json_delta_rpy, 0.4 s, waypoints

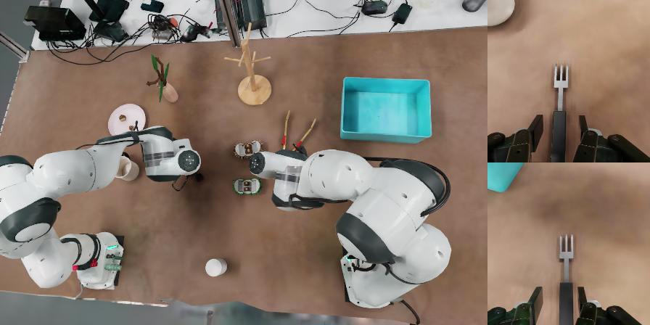R 331 -306 39, 14 -47 -87, -96 -27 0, 44. L 361 207 44, 21 40 -89, 87 -48 -1, 44. Camera 31 -244 1247, 27 15 -95, 4 -99 -14

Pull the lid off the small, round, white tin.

{"right": {"position": {"x": -53.1, "y": 35.9, "z": 39.2}, "rotation": {"roll": 0.5, "pitch": 3.8, "yaw": 14.3}, "grip": 0.57}, "left": {"position": {"x": -64.2, "y": -18.9, "z": 84.2}, "rotation": {"roll": -13.1, "pitch": 8.0, "yaw": -4.4}, "grip": 0.68}}
